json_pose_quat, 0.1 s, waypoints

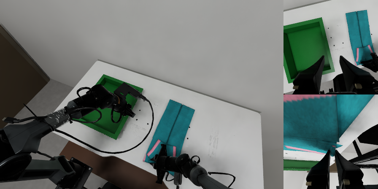R 181 -21 27, -6 50 -86, -98 -18 -3, 12. L 328 188 203, 34 -10 -93, -27 -96 0, 44. Camera 84 0 788, 49 21 -84, 38 -92 0
{"right": {"position": [0.181, -0.021, 0.027], "rotation": [0.180, -0.744, 0.615, 0.190], "gripper": 0.012}, "left": {"position": [0.328, 0.188, 0.203], "rotation": [0.027, 0.974, -0.136, 0.179], "gripper": 0.044}}

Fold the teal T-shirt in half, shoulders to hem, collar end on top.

{"right": {"position": [0.179, -0.023, 0.018], "rotation": [0.170, -0.746, 0.618, 0.183], "gripper": 0.000}, "left": {"rotation": [0.025, 0.974, -0.137, 0.178]}}
